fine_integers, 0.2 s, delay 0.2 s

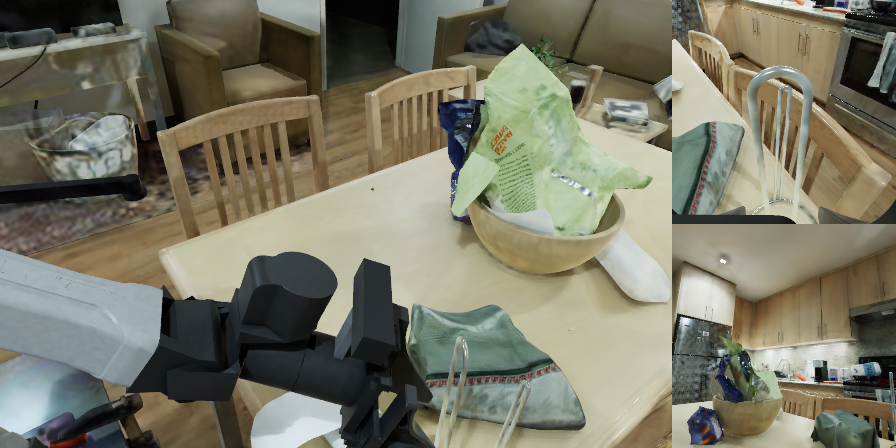R 365 -205 163, 71 -62 -34, -65 -76 2, 62. Camera 134 -363 603, 49 64 -59, 79 -61 0
36486,-20484,16312,21452,-7721,14943,6154

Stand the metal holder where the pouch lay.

38385,-21669,17259,21304,-7699,15253,5596
